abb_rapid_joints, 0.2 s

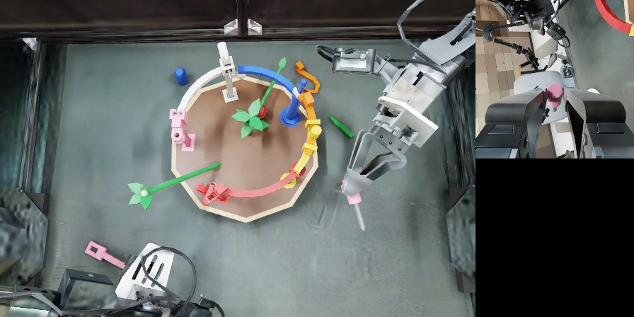R joints -48 -6 27 67 87 -25, 67 -129 265, -69 60 -40, 33 -23 -92, 14. L joints -15 11 24 3 75 7, -56 196 65, 15 32 -94, 91 -41 0, 30. Camera 2 5 718, 22 1 -98, -1 -100 -1
T_ROB_R: MoveAbsJ [-47.9,-6.2,27.2,66.9,87.0,-24.7], vmax, fine, tool0;
T_ROB_R: g_MoveTo 13.8;
T_ROB_L: MoveAbsJ [-14.8,11.5,24.3,3.5,74.8,7.0], vmax, fine, tool0;
T_ROB_L: g_MoveTo 30.0;

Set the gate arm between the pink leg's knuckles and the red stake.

T_ROB_R: g_MoveTo 0.0;
T_ROB_L: MoveAbsJ [-14.6,12.5,24.9,3.1,74.1,7.1], vmax, fine, tool0;
